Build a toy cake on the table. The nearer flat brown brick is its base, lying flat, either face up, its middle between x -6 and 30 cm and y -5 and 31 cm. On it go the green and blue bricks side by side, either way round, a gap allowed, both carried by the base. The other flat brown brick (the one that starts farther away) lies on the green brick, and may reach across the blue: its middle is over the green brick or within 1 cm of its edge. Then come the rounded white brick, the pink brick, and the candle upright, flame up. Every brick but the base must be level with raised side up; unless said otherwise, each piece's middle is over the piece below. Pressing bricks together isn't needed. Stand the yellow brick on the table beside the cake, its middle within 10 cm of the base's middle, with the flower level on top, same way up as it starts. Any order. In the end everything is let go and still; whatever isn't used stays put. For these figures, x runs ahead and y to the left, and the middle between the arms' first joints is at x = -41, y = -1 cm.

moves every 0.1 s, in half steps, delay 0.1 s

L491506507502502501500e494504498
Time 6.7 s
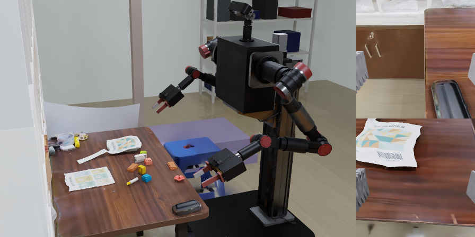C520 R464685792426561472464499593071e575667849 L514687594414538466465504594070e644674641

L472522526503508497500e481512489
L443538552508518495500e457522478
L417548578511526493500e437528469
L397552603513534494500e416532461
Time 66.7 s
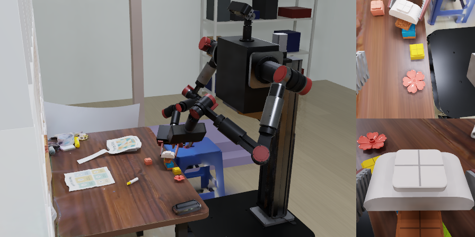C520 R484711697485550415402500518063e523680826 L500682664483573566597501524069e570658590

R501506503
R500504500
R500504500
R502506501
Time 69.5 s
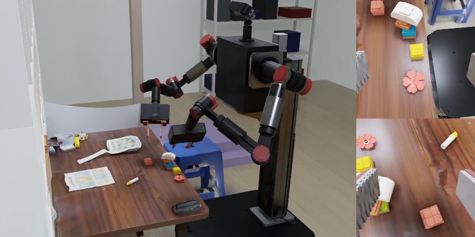C520 R468689705499566425400497499055e495668819 L500682664483573566597501524069e570658590

hold
R494506500504498501500e498498493
R474522501509496505500e495498479
R453542500514492507500e495498462
R449558501521488507500e492496444
R457570502523482506500e494492434
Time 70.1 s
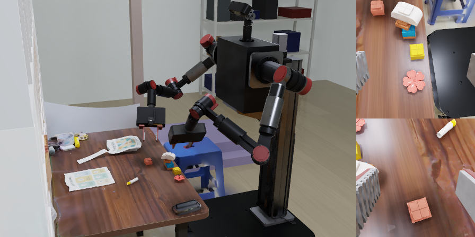C520 R460698705500574433401492492055e494667812 L500682664483573566597501524069e570658590

R475574506525476502500e495490432
R495574507525474496500e497488433
R512566507522474493500e499488442
R521548506515478493500e502490454
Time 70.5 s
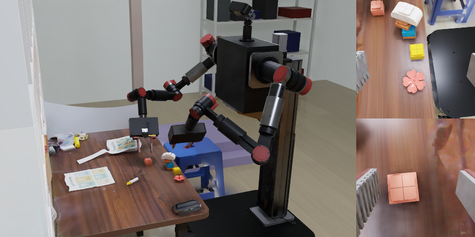C520 R458714707512585449404496471055e493665800 L500682664483573566597501524069e570658590

R516526504508486496500e502494475
R508510501503494499500e502498490
hold
hold
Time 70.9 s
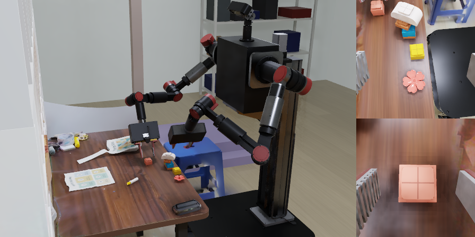C520 R460717708517586452406499465055e494664795 L500682664483573566597501524069e570658590

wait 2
R503512499
R503524497
R506526496
R506526496
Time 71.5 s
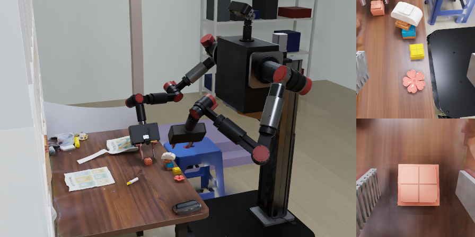C520 R461720707517586452406499465055e494665795 L500682664483573566597501524069e570658590

R503520497
R501512496
R501504498500500500467
R500502500500500500467
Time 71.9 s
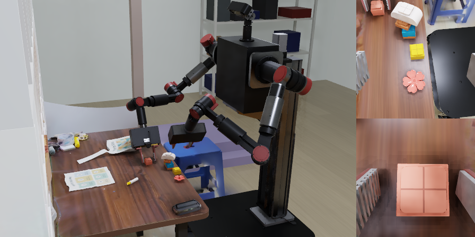C520 R461723706517586452406499465050e495665795 L500682664483573566597501524069e570658590

R500500500500500500476
R500500500500500500488
R500500500500500500491
R500500500500500500491
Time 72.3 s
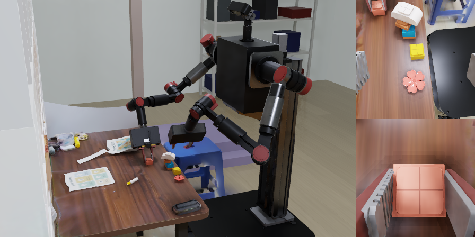C520 R461723706517586452406499465031e495665794 L500682664483573566597501524069e570658590

R500500500502500501491
R500484500
R500468500
R503444497
R510428497
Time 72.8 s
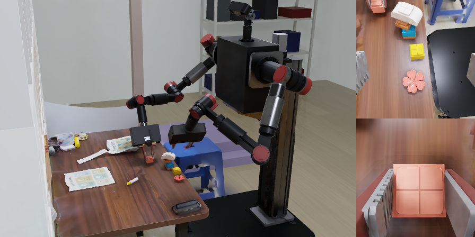C520 R462719706517587453406499465031e495664794 L500682664483573566597501524069e570658590

R540428484500484500490
R569436474500468500490
R572440471500466500490
R562446476500472500490
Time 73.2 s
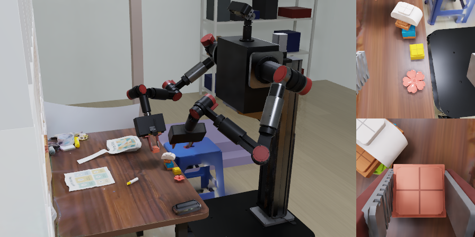C520 R471704703524587456412500452031e492662791 L500682664483573566597501524069e570658590

R534470487499484502490
R508494496
hold
hold
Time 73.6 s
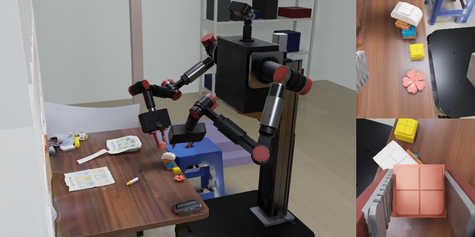C520 R478698700528586458418499443031e493660786 L500682664483573566597501524069e570658590

hold
R517508493e513508494
R547520481501502498490e535524485
R552522478e540524483
R527510489e520512492
R508502496
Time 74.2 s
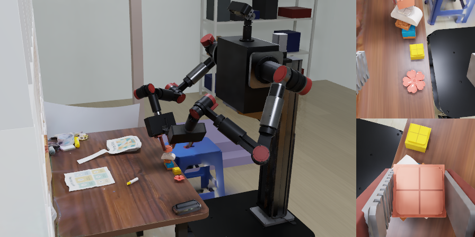C520 R486703697528587459418500443031e497663785 L500682664483573566597501524069e570658590

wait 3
R500502500
R500504500
R502506501
R502506501
